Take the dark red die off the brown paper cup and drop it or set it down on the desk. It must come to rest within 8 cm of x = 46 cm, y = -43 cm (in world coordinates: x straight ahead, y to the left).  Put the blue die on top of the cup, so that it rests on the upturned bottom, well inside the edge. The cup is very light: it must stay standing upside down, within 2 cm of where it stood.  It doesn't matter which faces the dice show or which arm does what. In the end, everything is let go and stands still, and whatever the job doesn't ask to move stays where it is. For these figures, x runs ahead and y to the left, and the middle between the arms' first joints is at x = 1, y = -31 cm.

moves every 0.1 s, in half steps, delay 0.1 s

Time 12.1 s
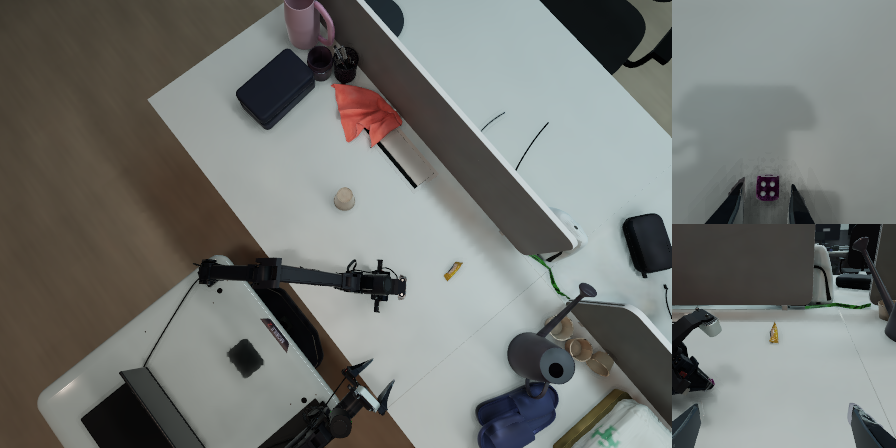C581 R535807187571504570570504429088 L547844248558581494490500400026

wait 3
L492476501
L480454502
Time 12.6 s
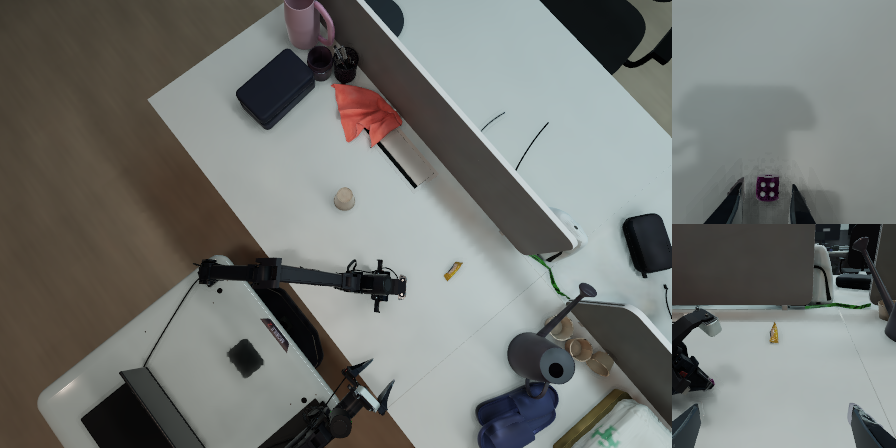C581 R535807187571504570570504429088 L546844248558581494490500400027

L446438504499492507500
L417434508499486517500
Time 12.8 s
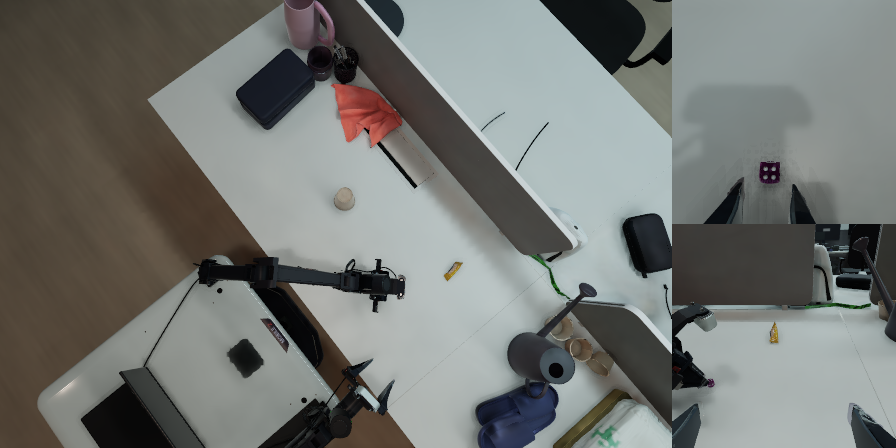C581 R535807187571504570570504429088 L544839248557582494491499400027

L408456509499482523500
L413478510498482524500
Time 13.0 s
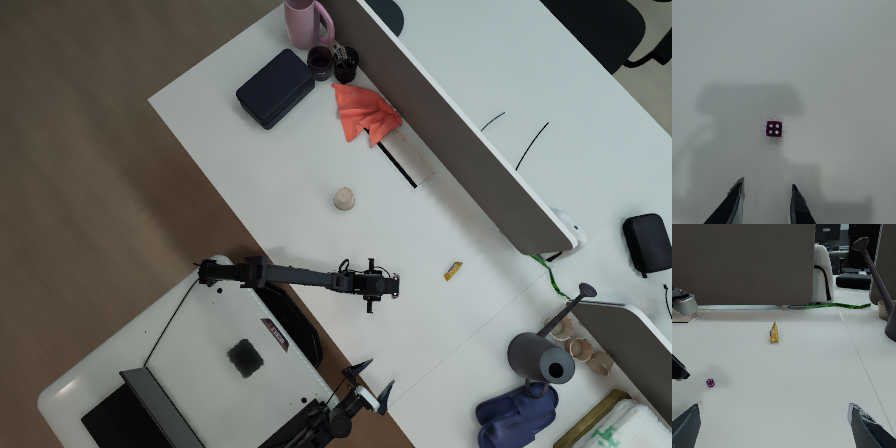C581 R535807187571504570570504429088 L536832249554584496495499400027

L416490510498482524500
L416494510497482521500
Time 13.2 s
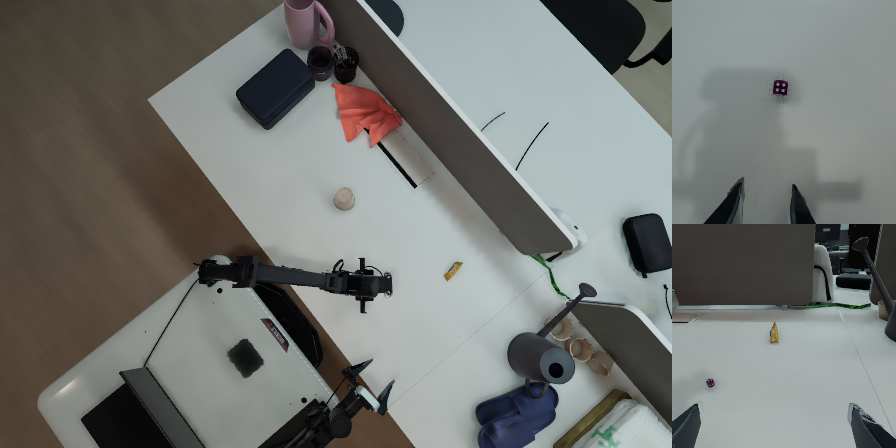C581 R535807187571504570570504429088 L529830249548588499501498400027

L416492510499482520500
L418494509499482520500
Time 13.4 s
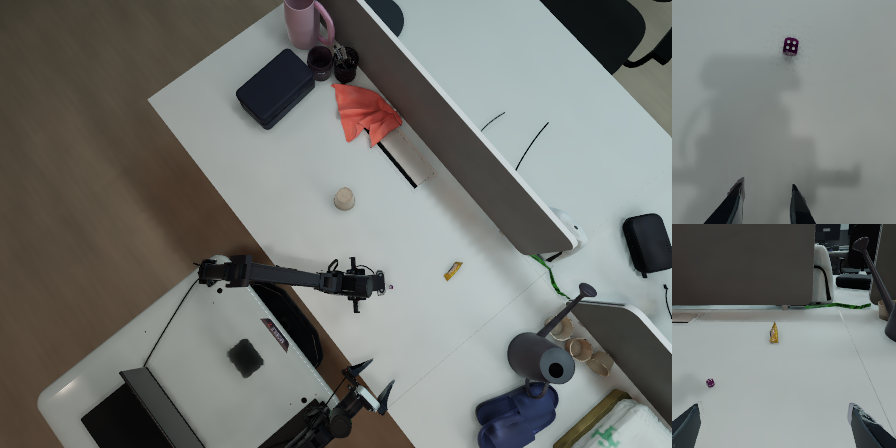C581 R535807187571504570570504429088 L521829250542591500506497400027

L416498510497484521500
L416502510497484521500
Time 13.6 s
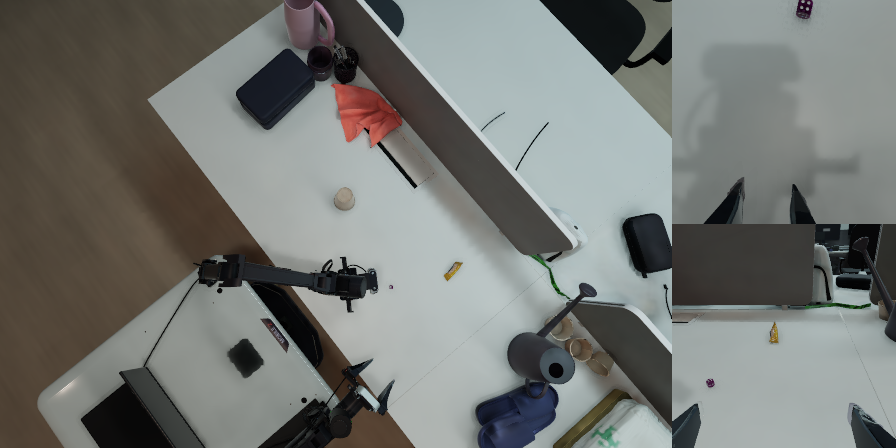C581 R535807187571504570570504429088 L514828251536593502512497401027

L416502510497482521500
L418506509497482521500
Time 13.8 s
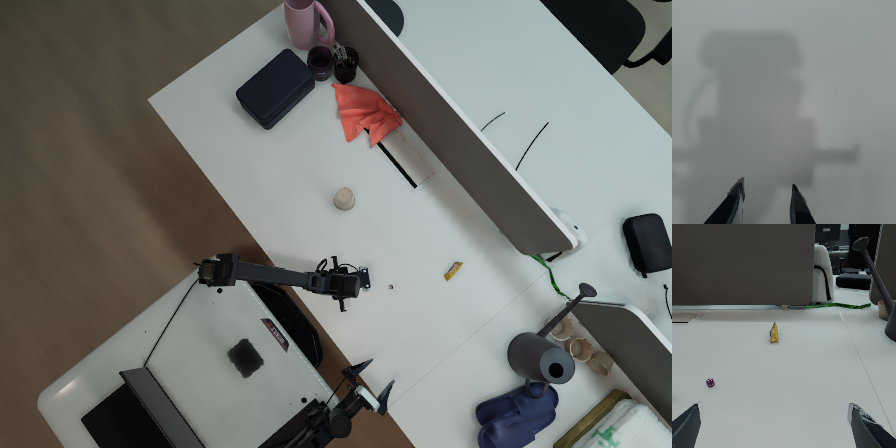C581 R535807187571504570570504429088 L506828251530595502517497401027

L426508510499484520500
L437510509500488518500
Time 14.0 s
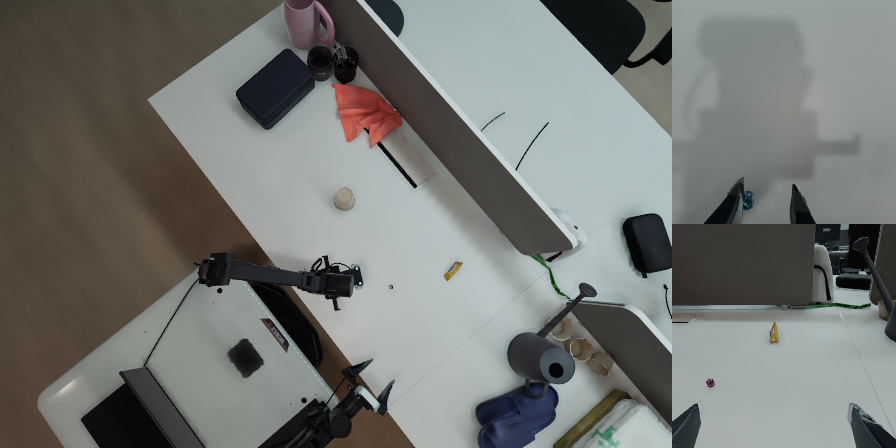C581 R535807187571504570570504429088 L499828252525597503522497402027

L448508508501490514500
L464506506499492510500
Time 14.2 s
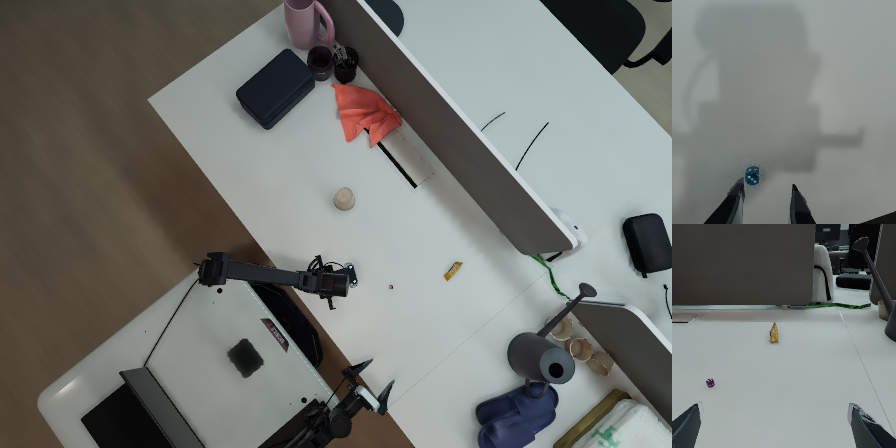C581 R535807187571504570570504429088 L494828253520598503525498403027

L469506505501494508500
L472508505501494508500
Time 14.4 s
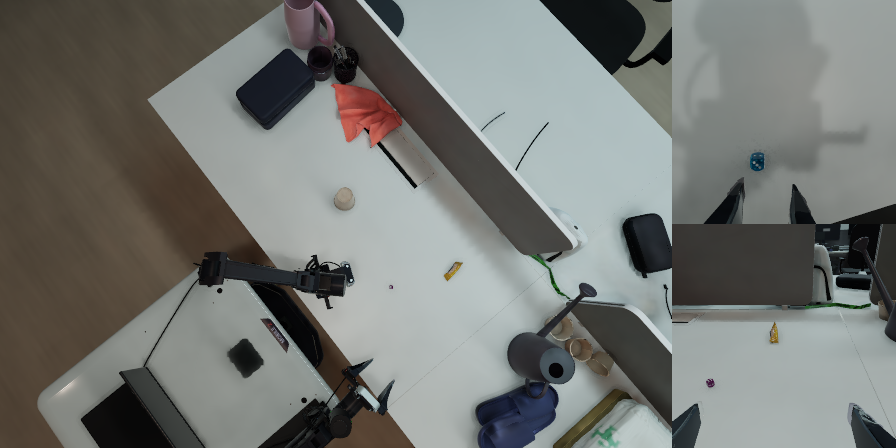C581 R535807187571504570570504429088 L492829253518598504527499404027

L472510505501494508500
L475508505499496507500
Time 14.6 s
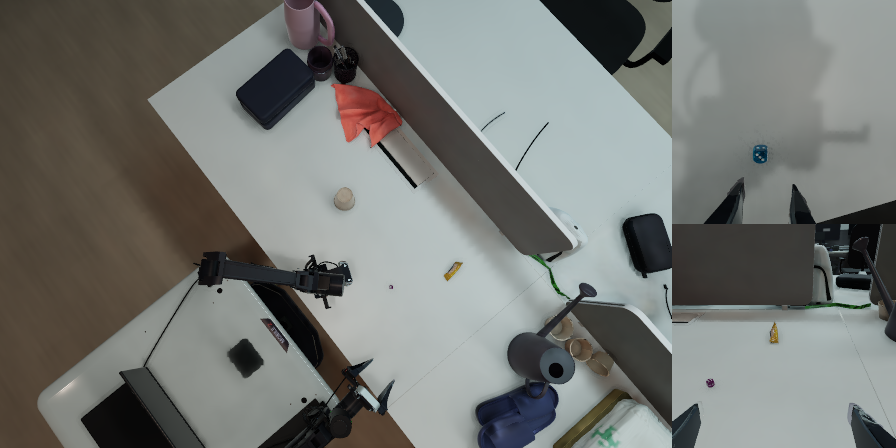C581 R535807187571504570570504429088 L490829253516599504529499404027

L475506505500496506500
L476506503500496506500
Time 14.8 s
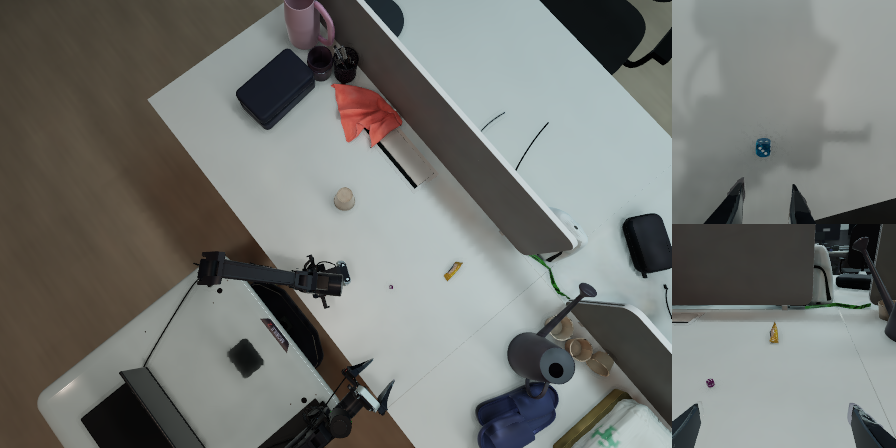C581 R535807187571504570570504429088 L488830253514599504530500405027

L478506505499496507500
L480506504499496507500
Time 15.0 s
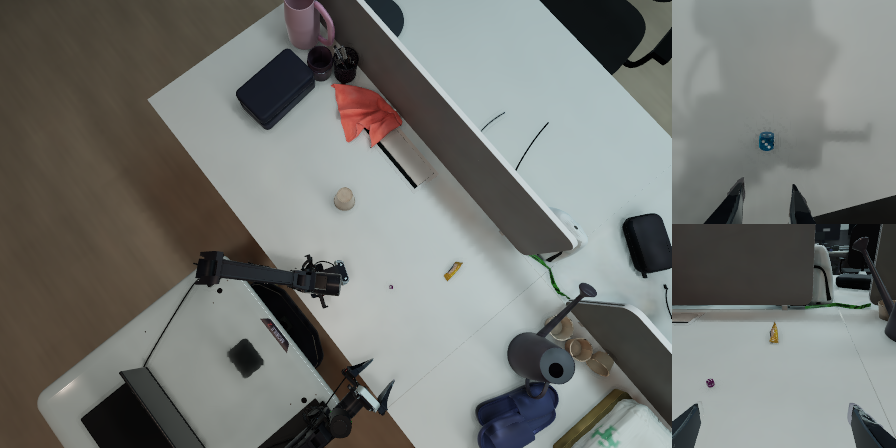C581 R535807187571504570570504429088 L486830254513599504531500405027

L485506503
L490504502
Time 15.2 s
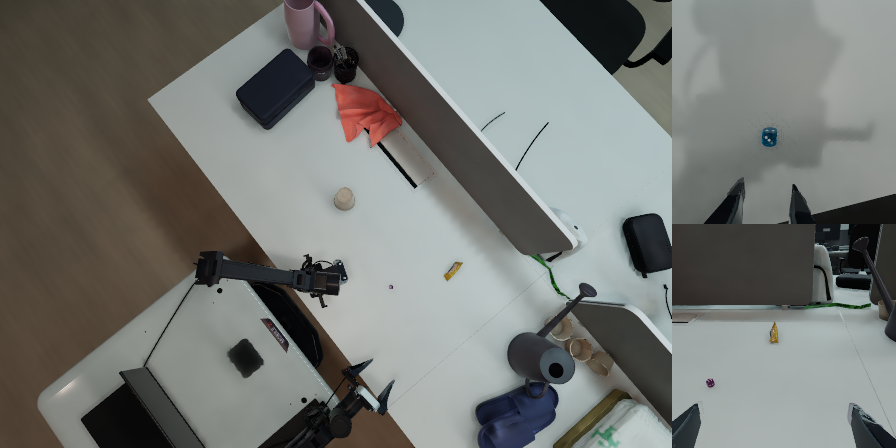C581 R535807187571504570570504429088 L485830254512599504532500405027

L492504501
L492502501
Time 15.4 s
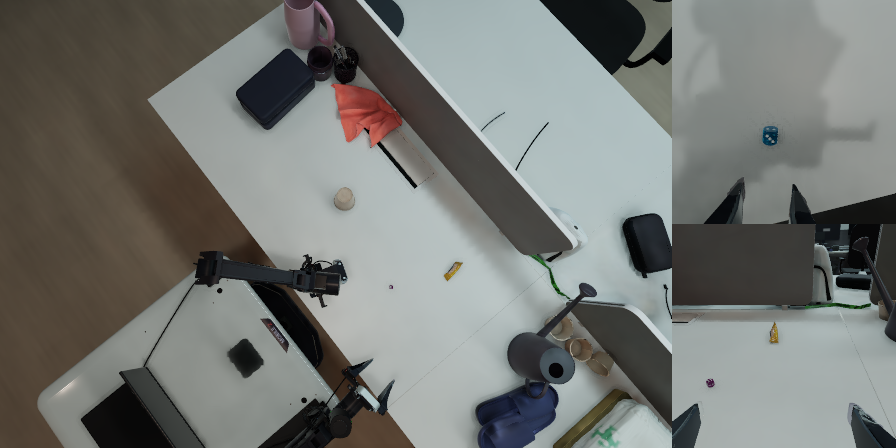C581 R535807187571504570570504429088 L485830254512599504532500405027

L493502502
L493502502
L496502502
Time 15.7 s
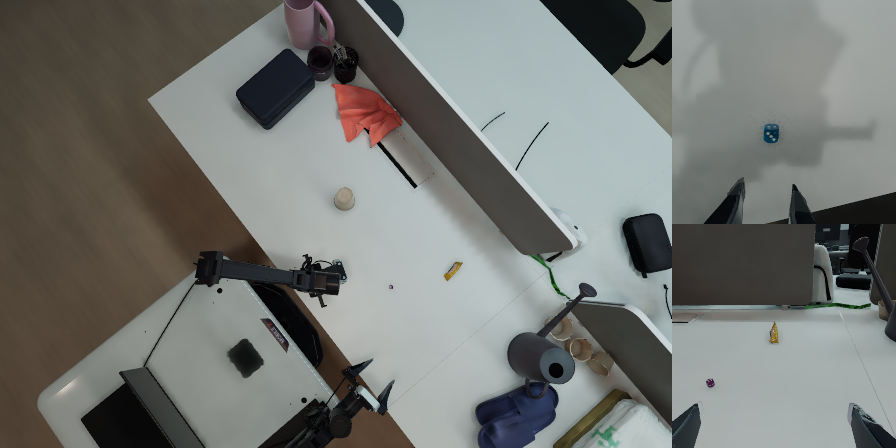C581 R535807187571504570570504429088 L485830254511599504532500405027

hold
hold
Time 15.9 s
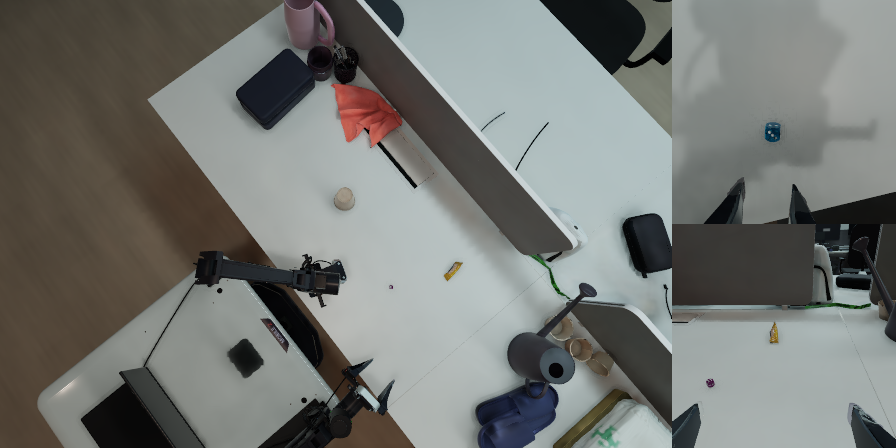C581 R535807187571504570570504429088 L484830254511599504532500405027

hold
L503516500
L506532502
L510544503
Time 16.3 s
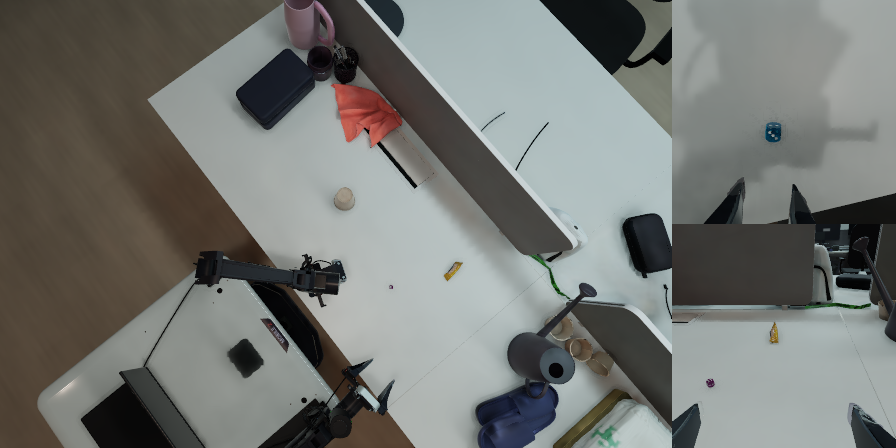C581 R535807187571504570570504429088 L484832254510599504532500405027

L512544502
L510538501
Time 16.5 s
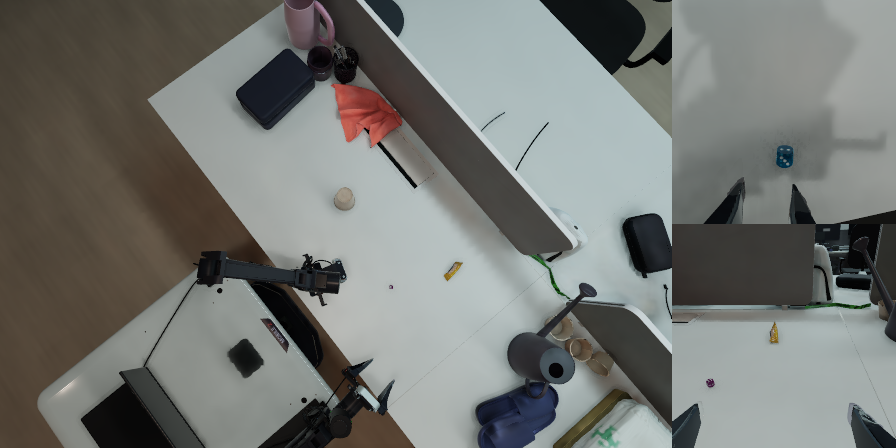C581 R535807187571504570570504429088 L485836255510599504533500406027

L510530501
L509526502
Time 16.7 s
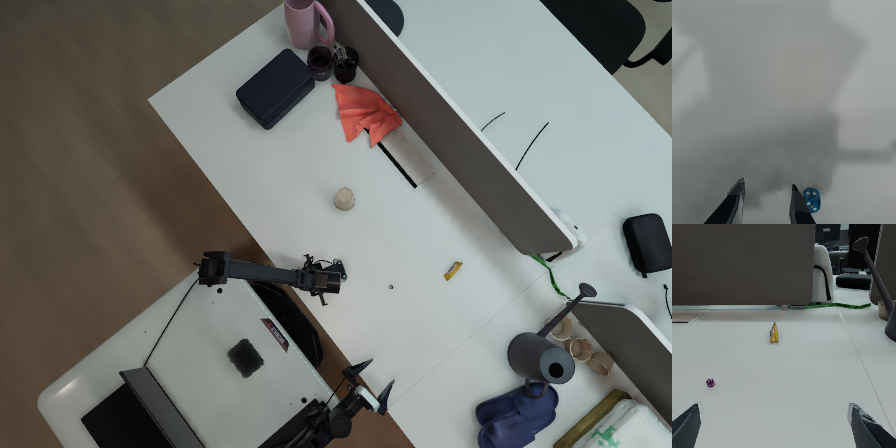C581 R535807187571504570570504429088 L485839255510599504533500406027

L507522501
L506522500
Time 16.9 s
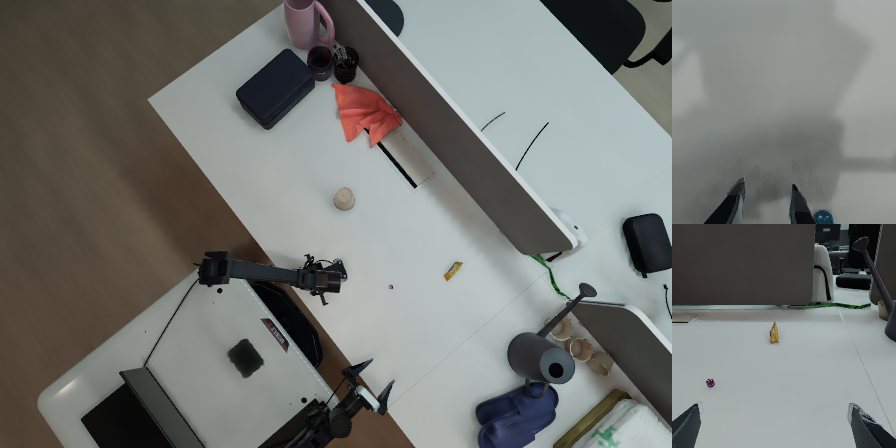C581 R535807187571504570570504429088 L485841255511599504533500406027

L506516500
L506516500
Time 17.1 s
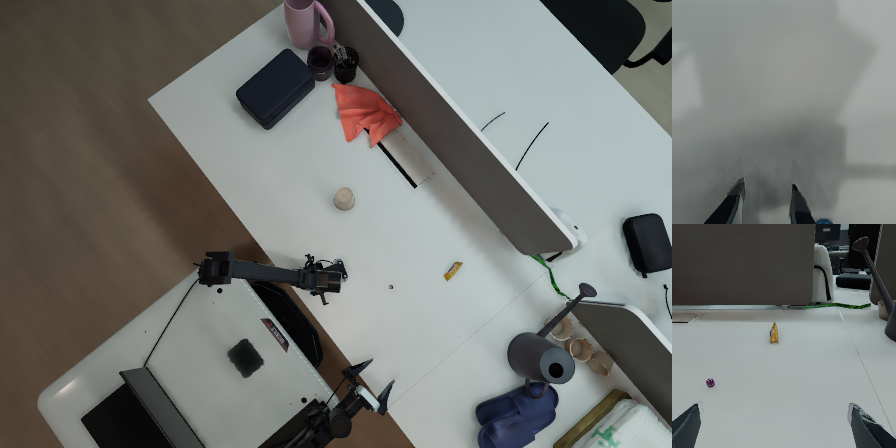C581 R535807187571504570570504429088 L486842255511599504533500406027

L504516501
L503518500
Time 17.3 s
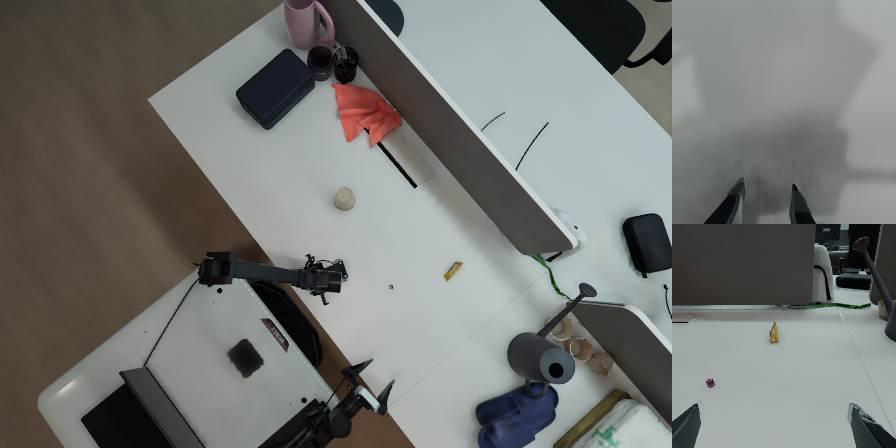C581 R535807187571504570570504429088 L486843255511599504533500406027

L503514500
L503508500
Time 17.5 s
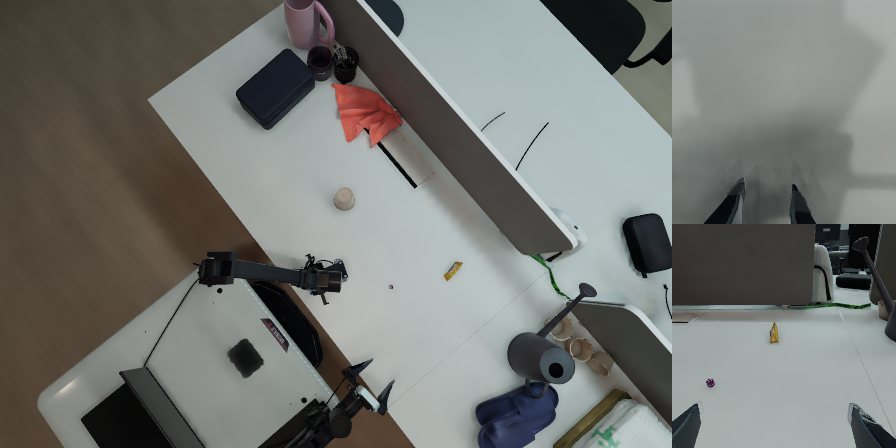C581 R535807187571504570570504429088 L486844255511599504533500406027

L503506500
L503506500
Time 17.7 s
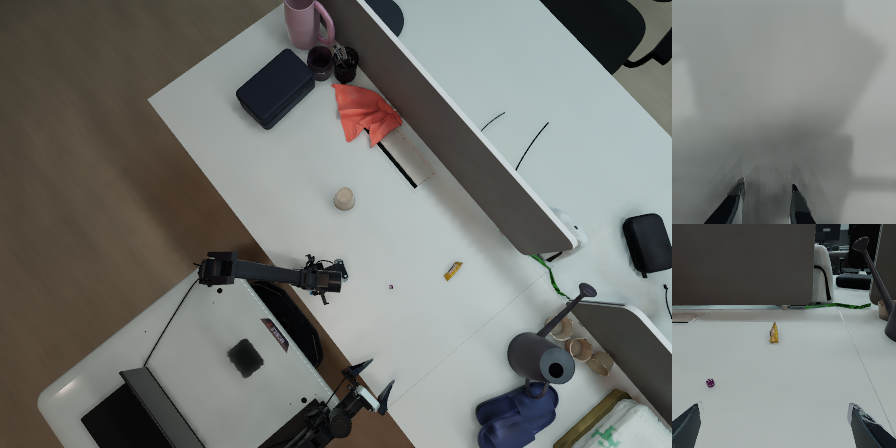C581 R535807187571504570570504429088 L486844255511599504533500406027

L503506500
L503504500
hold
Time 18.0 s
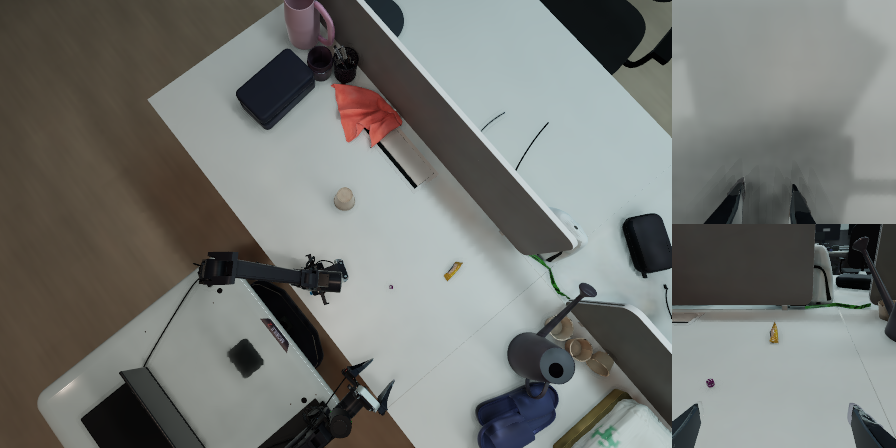C581 R535807187571504570570504429088 L486845255511599504533500406027

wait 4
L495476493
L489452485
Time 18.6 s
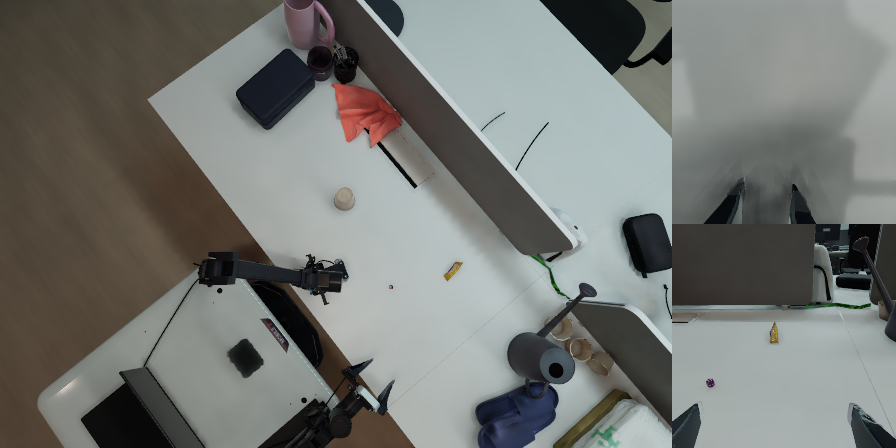C581 R535807187571504570570504429088 L486845255511599504533500405027

L472446465
L462452452
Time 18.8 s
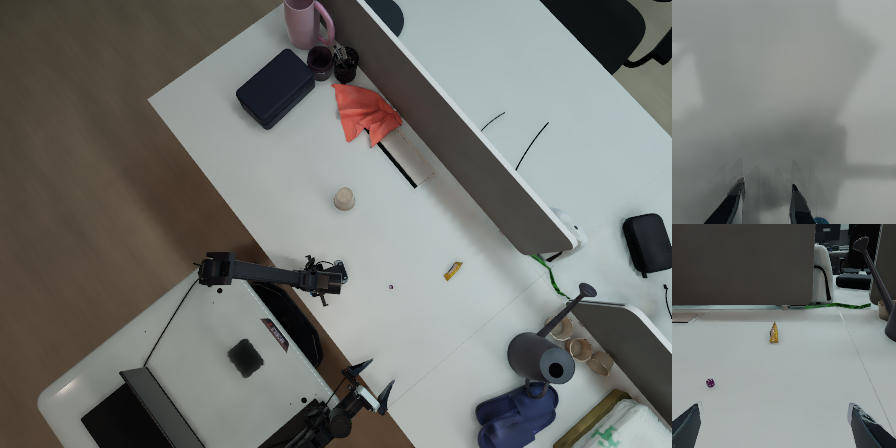C581 R535807187571504570570504429088 L486842254510599504532500405027

L466470460
L468498470
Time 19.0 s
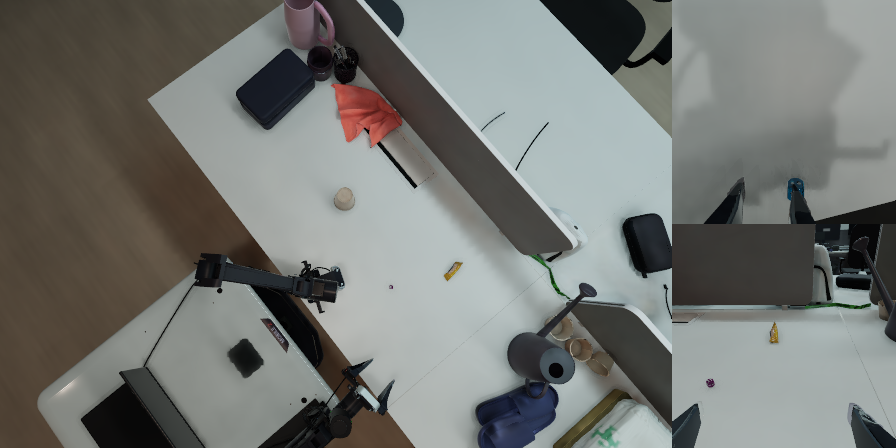C581 R535807187571504570570504429088 L483836248512599503531499405027

L474516475
L480518478
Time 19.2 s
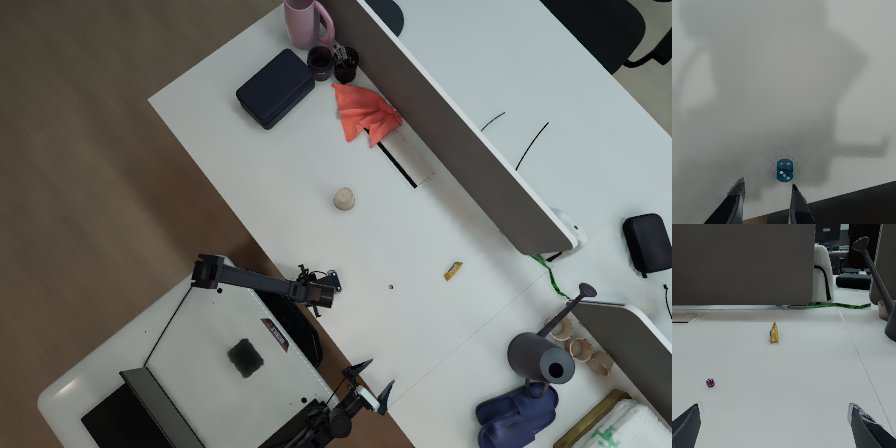C581 R535807187571504570570504429088 L480836245510599503531500405027

L493518489
L500520500
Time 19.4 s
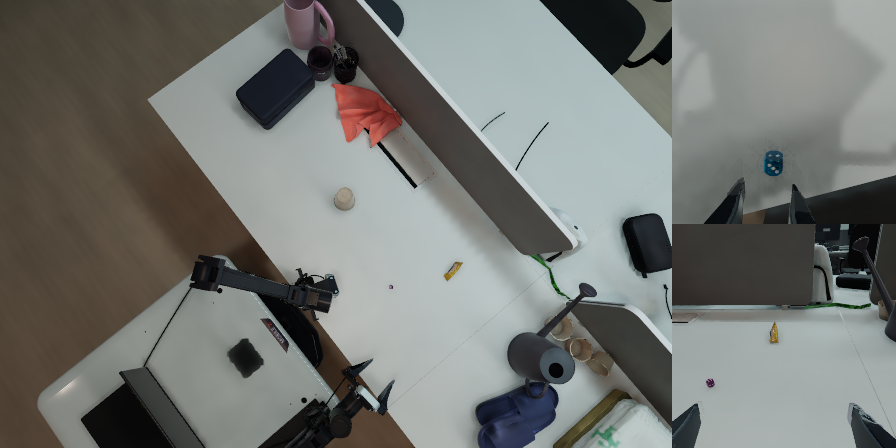C581 R535807187571504570570504429088 L478838243510599503531500405027

L503520503
L503518503
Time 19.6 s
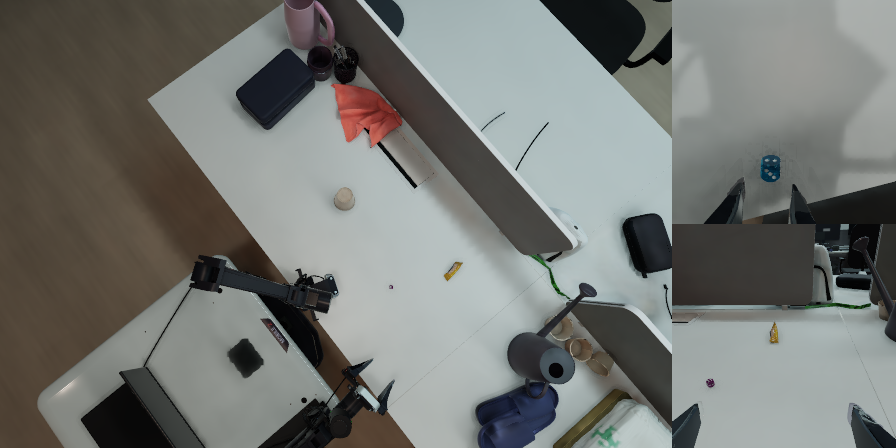C581 R535807187571504570570504429088 L478840243511599503532500405027

L499516504
L499514504
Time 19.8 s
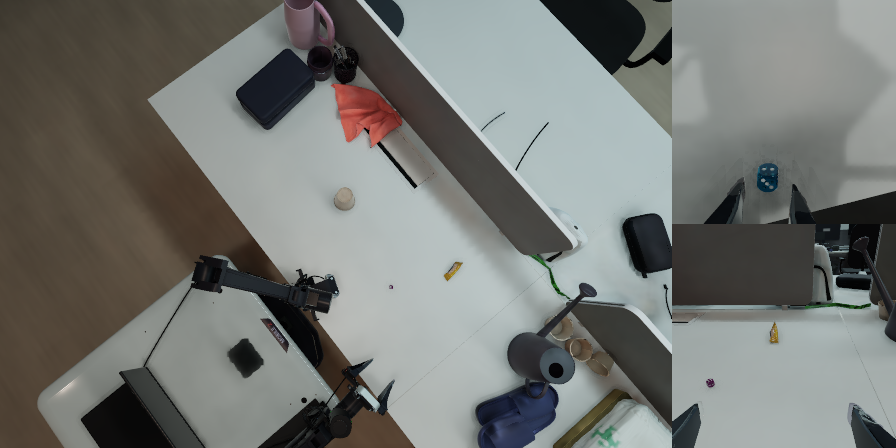C581 R535807187571504570570504429088 L479842242511599503532499405027

L499516504
L500518503
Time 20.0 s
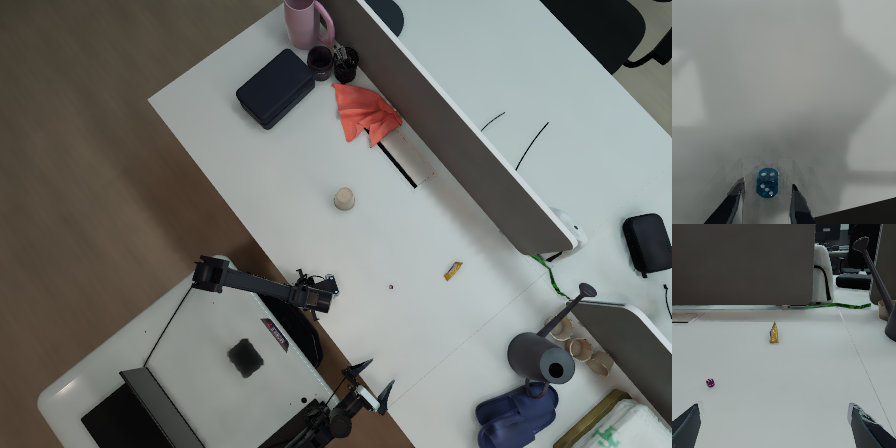C581 R535807187571504570570504429088 L479843243511599503532499405027

L499514504
L499506504
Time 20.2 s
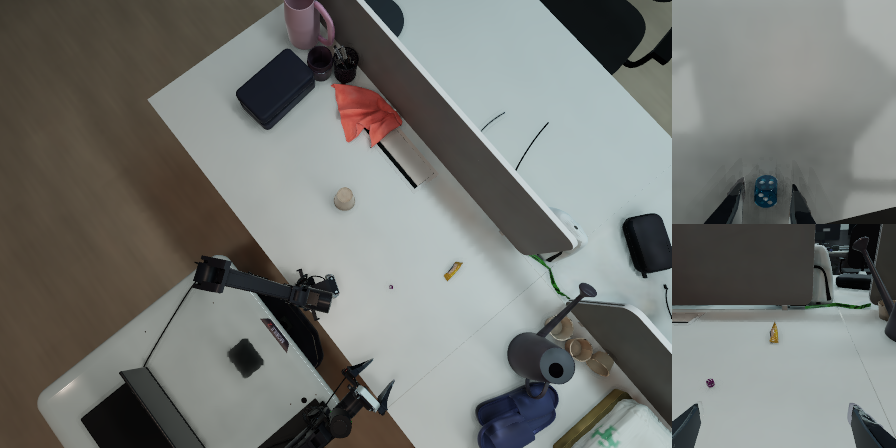C581 R535807187571504570570504429088 L479844243511599503532499405027

L499502504
L499502504
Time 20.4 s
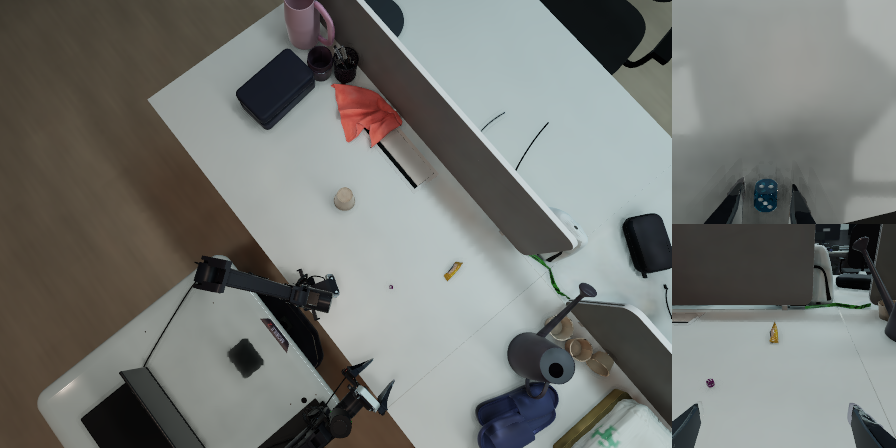C581 R535807187571504570570504429088 L479845243511599503532500405027

L497502503
L497502503
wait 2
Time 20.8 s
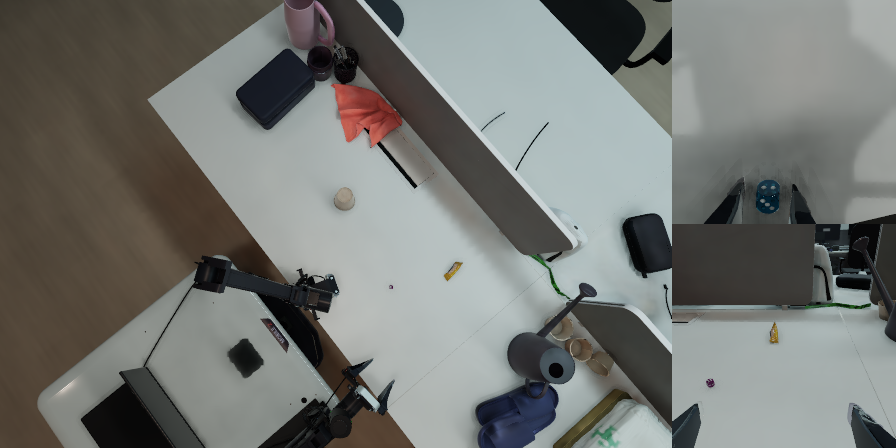C581 R535807187571504570570504429088 L479845243511599504532500405027

hold
hold
L500500500500500500480
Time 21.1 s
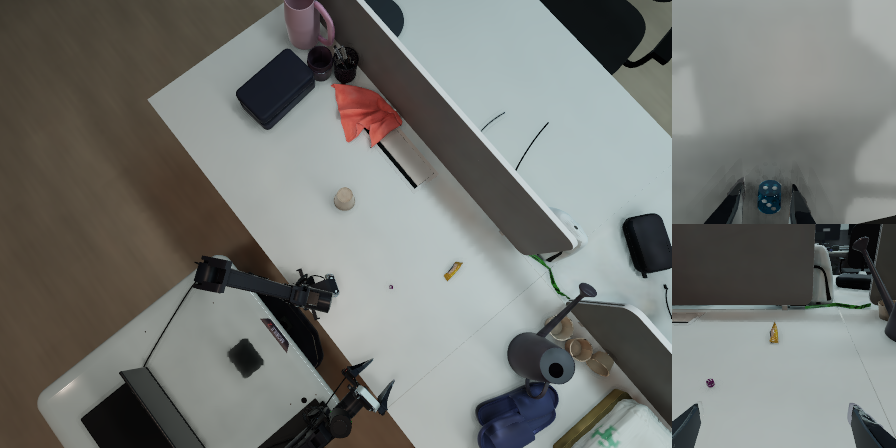C581 R535807187571504570570504429088 L479845243511599504532500405027

L500500500500500500480
L500500500500500500490
